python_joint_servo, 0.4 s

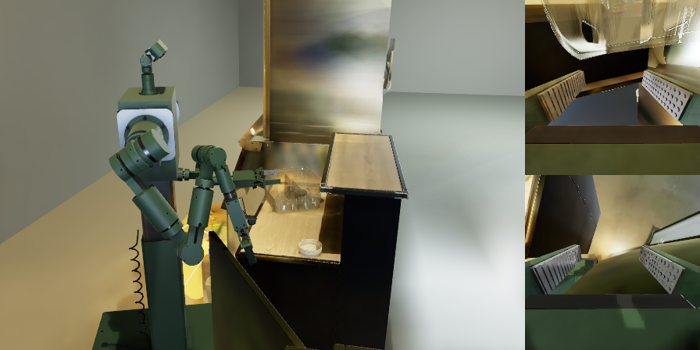R joints 123 -85 72 133 17 -147 -150, 316 -442 165, 28 -2 -96, 0 -100 2, 85. L joints -57 -115 102 -113 -133 9 -12, 526 254 167, 100 -6 4, 5 99 12, 84. Camera 174 -1706 900, 13 93 -34, 99 -14 0
right.servo_j([2.154, -1.476, 1.249, 2.319, 0.290, -2.560, -2.625])
right.gripper.move(0.085)
left.servo_j([-1.003, -2.009, 1.783, -1.979, -2.315, 0.160, -0.216])
left.gripper.move(0.084)

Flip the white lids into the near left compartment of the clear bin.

left.servo_j([-0.992, -1.833, 2.158, -2.168, -2.073, -0.226, 0.206])
left.gripper.move(0.085)
